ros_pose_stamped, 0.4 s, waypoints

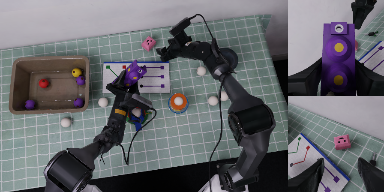R 508 -128 129, 49 47 -73, 55 -82 -15, 56. L 398 23 147, 92 -36 -15, -37 -68 -63, 49. Camera 123 6 1002, 22 -3 -97, -14 -99 0
right_pose: {position: {x: 0.5083, y: -0.1285, z: 0.1285}, orientation: {x: -0.898, y: -0.245, z: -0.322, w: 0.173}}
right_gripper: {position: 0.0557}
left_pose: {position: {x: 0.3983, y: 0.0233, z: 0.1467}, orientation: {x: -0.654, y: 0.387, z: -0.642, w: 0.106}}
left_gripper: {position: 0.0489}

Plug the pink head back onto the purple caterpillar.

right_pose: {position: {x: 0.5263, y: -0.1179, z: 0.1019}, orientation: {x: -0.864, y: -0.327, z: -0.357, w: 0.138}}
right_gripper: {position: 0.0564}
left_pose: {position: {x: 0.3994, y: 0.0361, z: 0.1432}, orientation: {x: -0.656, y: 0.389, z: -0.633, w: 0.132}}
left_gripper: {position: 0.0383}
